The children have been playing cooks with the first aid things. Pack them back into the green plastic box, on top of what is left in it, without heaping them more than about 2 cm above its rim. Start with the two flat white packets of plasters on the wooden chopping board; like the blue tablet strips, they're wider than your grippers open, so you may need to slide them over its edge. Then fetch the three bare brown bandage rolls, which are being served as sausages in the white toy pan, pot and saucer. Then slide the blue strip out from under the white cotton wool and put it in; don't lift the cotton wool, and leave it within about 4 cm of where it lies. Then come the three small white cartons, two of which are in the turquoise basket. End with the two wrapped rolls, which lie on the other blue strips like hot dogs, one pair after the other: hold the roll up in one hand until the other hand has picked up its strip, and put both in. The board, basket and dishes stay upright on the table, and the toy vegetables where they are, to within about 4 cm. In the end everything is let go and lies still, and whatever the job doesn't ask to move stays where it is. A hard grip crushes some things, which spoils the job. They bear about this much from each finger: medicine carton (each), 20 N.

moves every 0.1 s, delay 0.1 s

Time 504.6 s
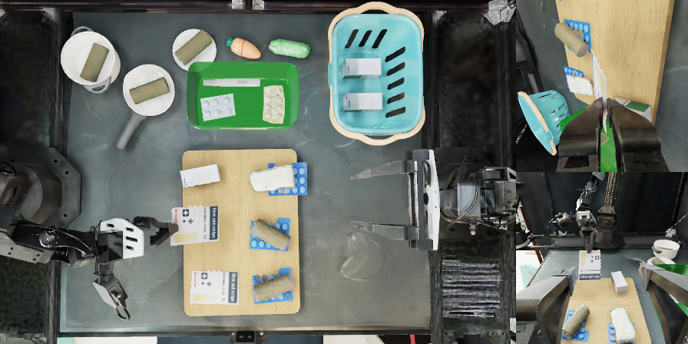C588 R543644245400499498498499600063 L468682234568573501427568505001

L513489523497497502500
L513489522497498501500
L515489525497499502500
L518489533497498503500
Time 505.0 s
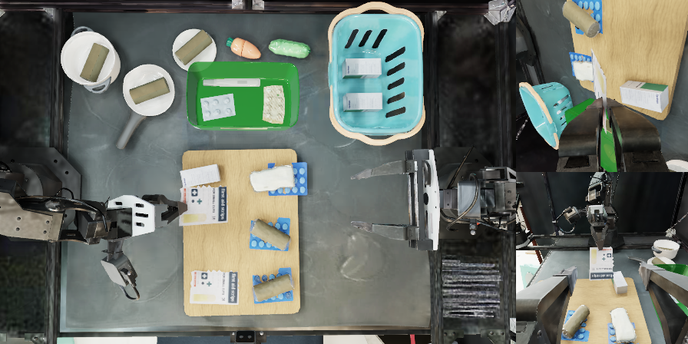C588 R543644245400499498498499600063 L473677244568574500426567505001

L513493525497497502500
L513492524497498502500
L515490525498500502500
L518488534498498503500
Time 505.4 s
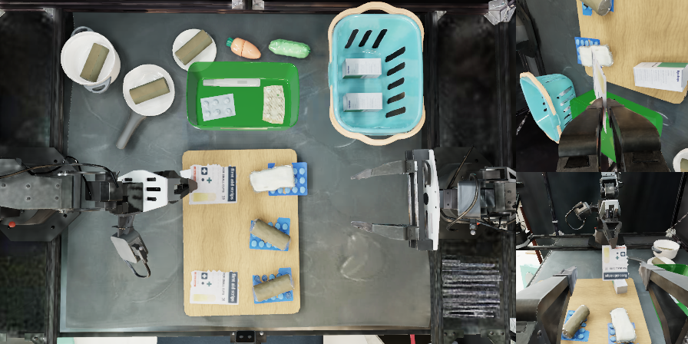C588 R543644245400499498498499600063 L478673254566575500425566505001

L513491525497498502500
L513492523497499502500
L516490526
L518488533498499502500
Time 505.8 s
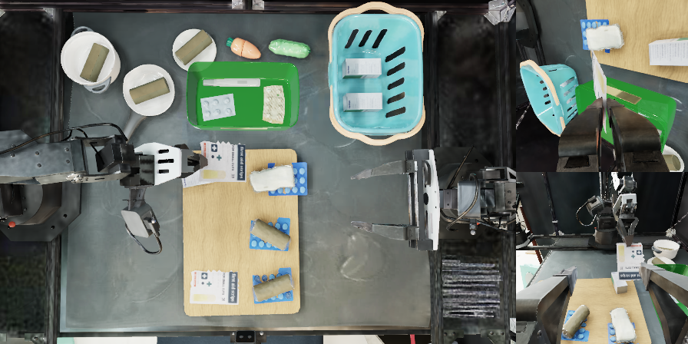C588 R543644245400499498498499600063 L484669264565576499424565504001

L513491525498498502500
L514491524
L516490525499500502500
L518487532499500502500
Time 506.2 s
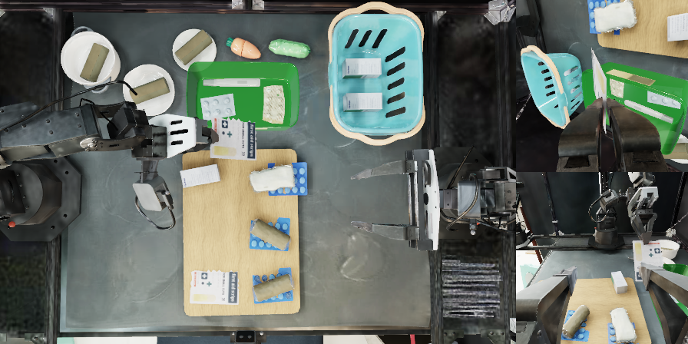C588 R543644245400499498498499600063 L489665274563578500423563503001

L513491525
L513492524498500502500
L516491526
L518489533498500502500
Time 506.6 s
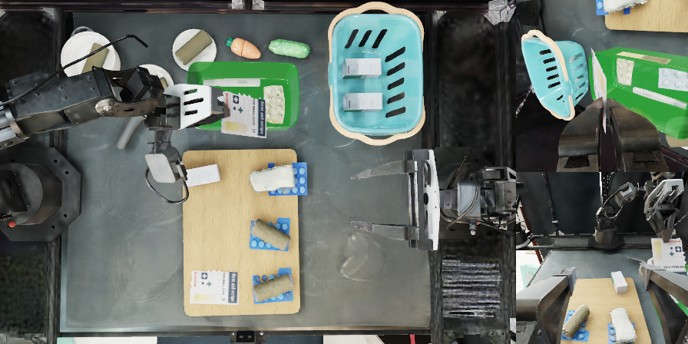C588 R543644245400499498498499600063 L494661284561579499421561503001

L513493525
L512507520499500502500
L512520519499500502500
L513527520499501503500
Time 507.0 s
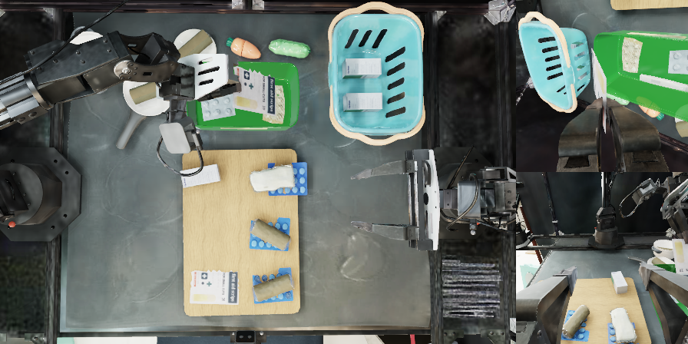C588 R543644245400499498498499600063 L498663293559581499419559503001

L508533514
L504536506499500501500
L501541500499499502500
L498534497498499502500
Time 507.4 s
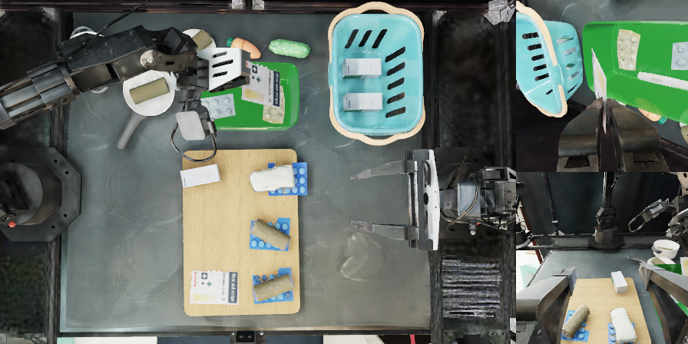C588 R543644245400499498498499600063 L501674298557582500418557503001

L501535495498500502500
L504535495
L505535495
L503527493
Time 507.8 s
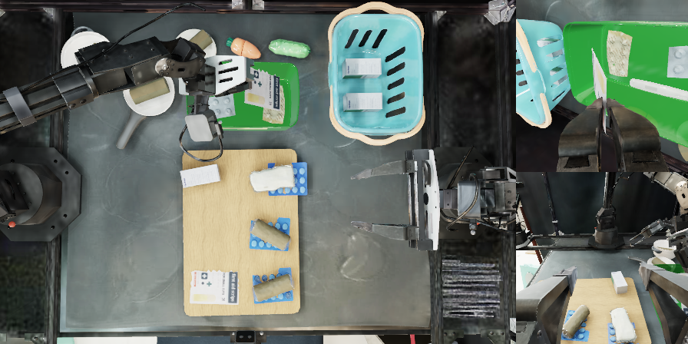C588 R543644245400499498498499600063 L502685299557582500418557503001

L504521493
L506518492
L507516492
L506512492
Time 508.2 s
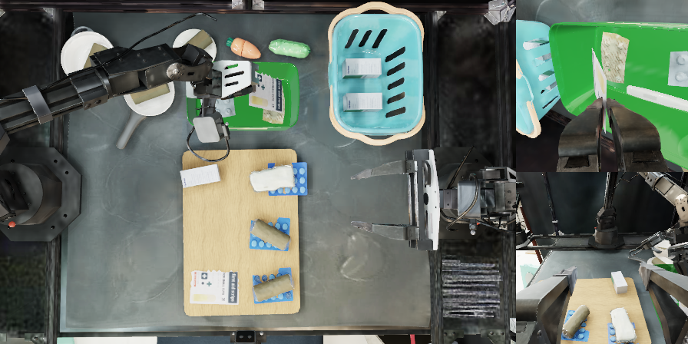C588 R543644245400499498498499600063 L504691299556583499417556502001

L506509493
L506507494
L506504494
L504503494
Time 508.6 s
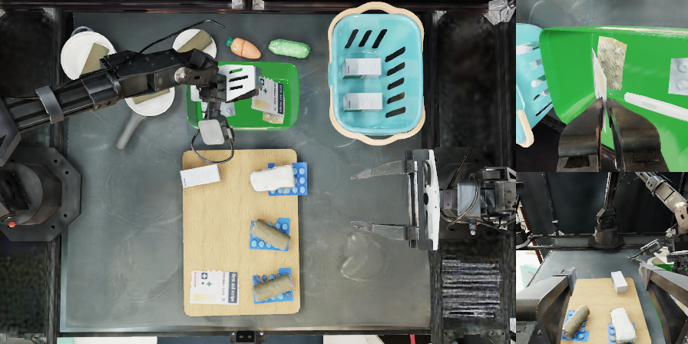C588 R543644245400499498498499600063 L506695298555583499417555502001

L503504494
L502504495
L501503494
L500502494
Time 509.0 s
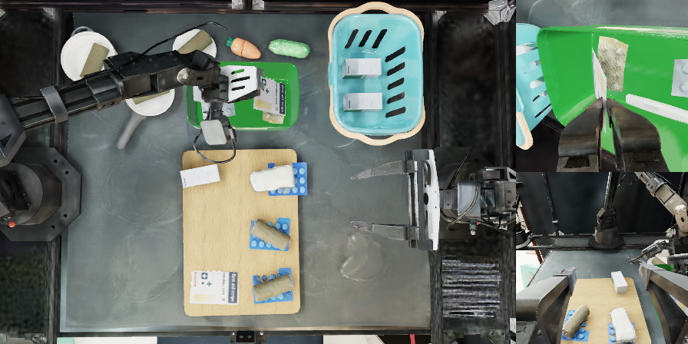C588 R543644245400499498498499600063 L506696298556583499417556502001

L500501493
L500501494
L500501494
L499501494
L499500496
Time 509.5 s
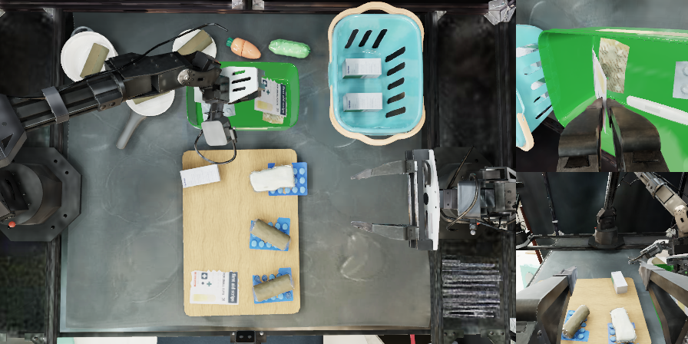C588 R543644245400499498498499600063 L507696297556583499417556502001

L499501498
hold
hold
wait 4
L500507500501500506538
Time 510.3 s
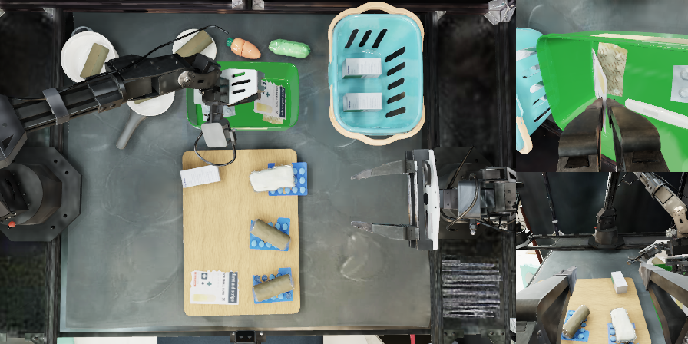C588 R543644245400499498498499600063 L506696297556583498417556502001

L499515500501500512538
L499520500501501513527
L497521501501501511507
L496521502501500509500
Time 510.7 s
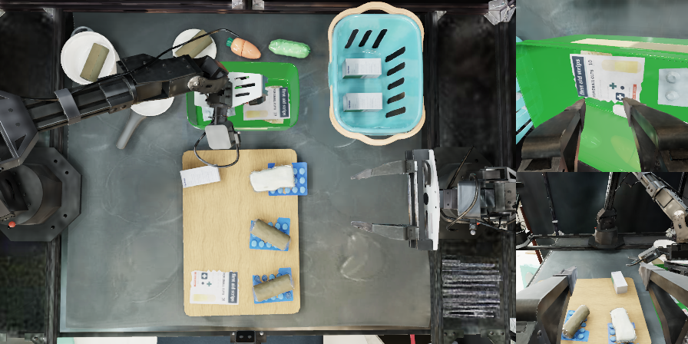C588 R543644245400499498498499600063 L504702296543590498410544502038

L496522502501500509500
L492513501501501506500
L488503501501501503500
L485485501
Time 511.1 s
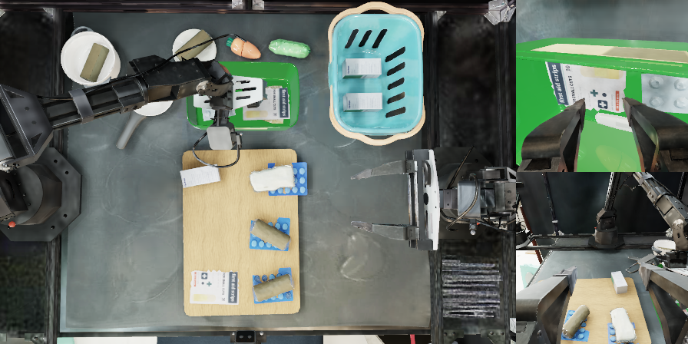C588 R543644245400499498498499600063 L501708296536593498407536502038

L484468503
L490447500
L493439496
L497449483
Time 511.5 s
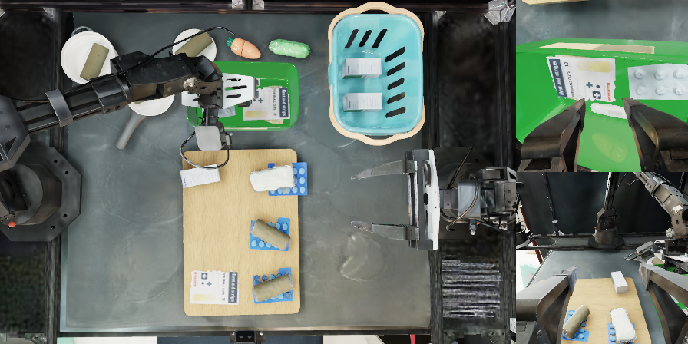C588 R543644245400499498498499600063 L496695295534594497406534502038

L499462472501500497500
L501473462501502497500
L499485473
L497494472
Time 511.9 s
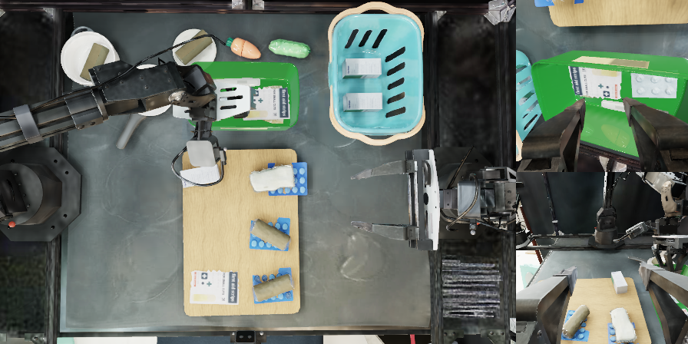C588 R543644245400499498498499600063 L496685284536593497407537504038

L496501469
L496502461
L499500469
L498502470
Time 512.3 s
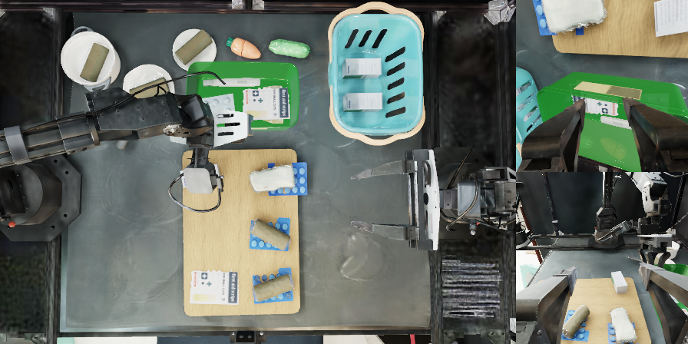C588 R543644245400499498498499600063 L495686273536593497407536504038

L497503468
L496504461501500498500
L498502469
L497502471
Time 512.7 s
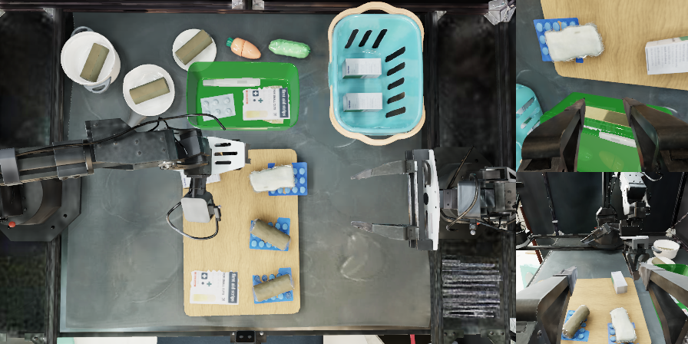C588 R543644245400499498498499600063 L494687261537593497407537504038

L497503469
L497503461
L498502469
L498502470501502499500
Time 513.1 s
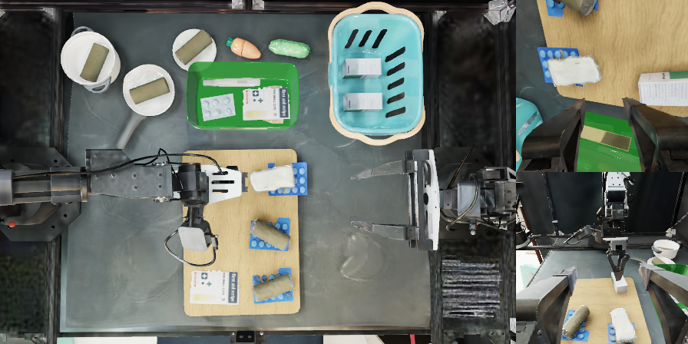C588 R543644245400499498498499600063 L492689249537593498407537504038

L497503469
L497504461
L498502469
L498503470501502498500
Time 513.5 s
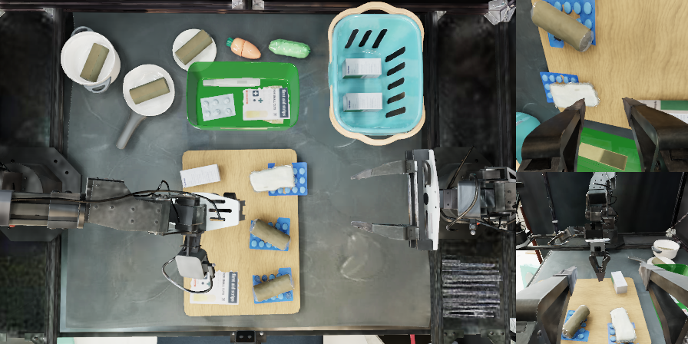C588 R543644245400499498498499600063 L491690237537593497407537505038

L498504468
L497506461
L497506469
L498508470
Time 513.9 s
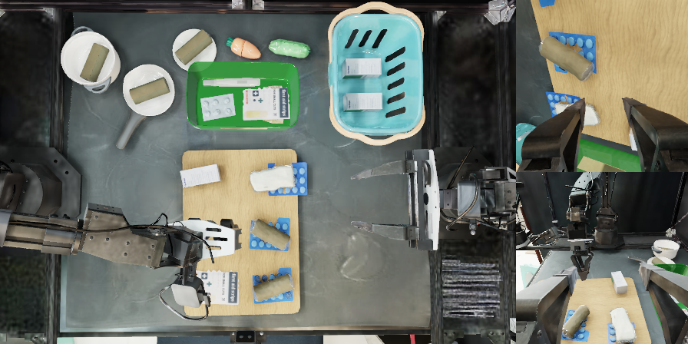C588 R543644245400499498498499600063 L490690226539592497408539505038

L498509468
L498508460
L500504468
L503503468
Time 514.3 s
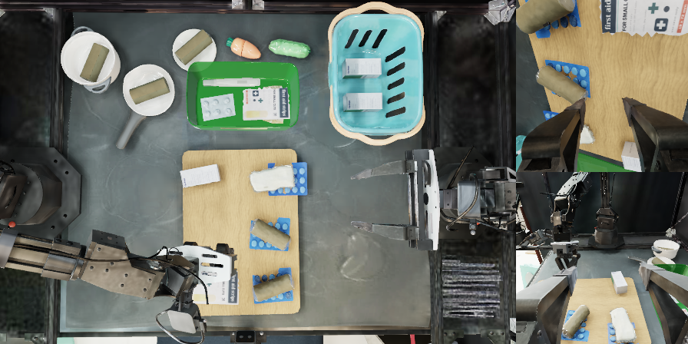C588 R543644245400499498498499600063 L487693214538593498408538506038

L504503468500500498500
L502504466
L502503467
L503502479
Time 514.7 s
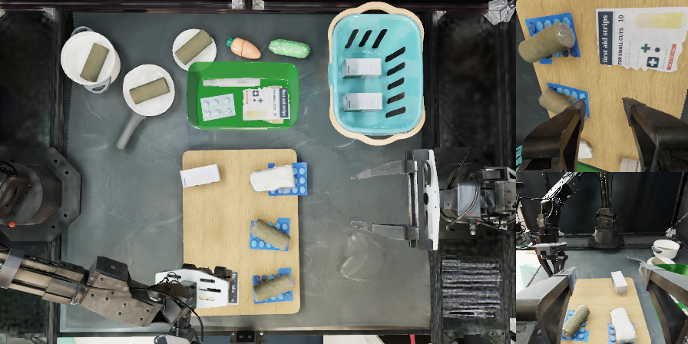C588 R543644245400499498498499600063 L486695204538592498408538505038

L504503484
L505503486
L504504485
L505503486
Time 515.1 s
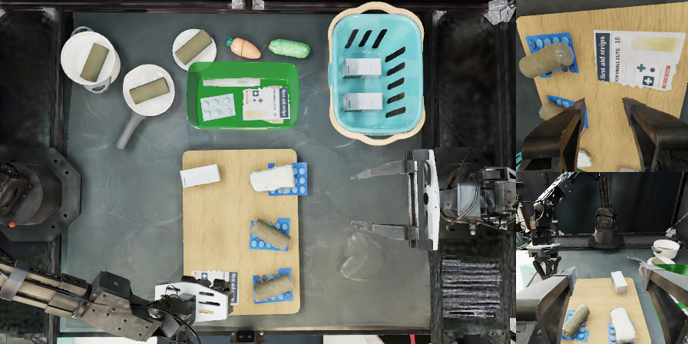C588 R543644245400499498498499600063 L486696200538593498408538505038

L505502488500501498500
L505502489
L505502489
L505502488
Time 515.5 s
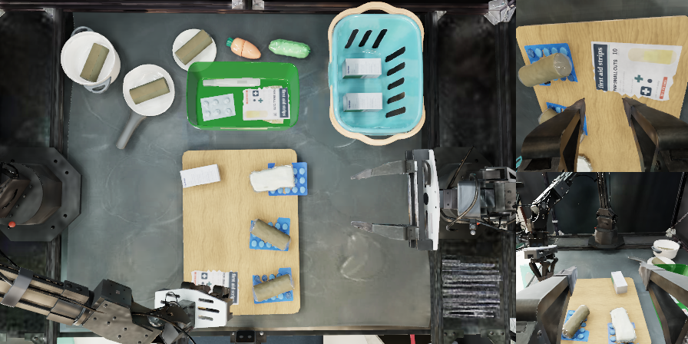C588 R543644245400499498498499600063 L486698197538592498408538506038

L505501490
L505499492
L506499495
L506498496
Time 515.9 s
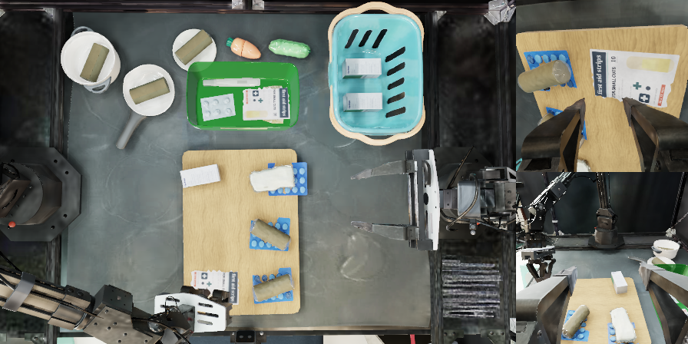C588 R543644245400499498498499600063 L485698195538592498408538506038

L506498496
L506498496
L504498497
L502499498
